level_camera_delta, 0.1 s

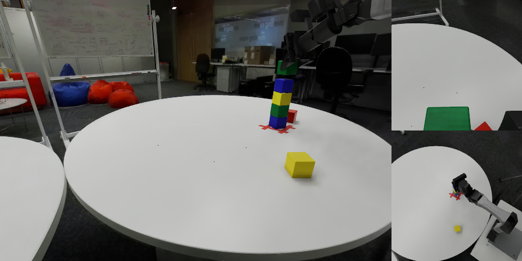R 350 62 756, -27 46 85, 95 -1 30, 47. Camera 303, 0 39 92, 100 1 0

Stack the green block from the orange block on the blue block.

R505493492501502501488
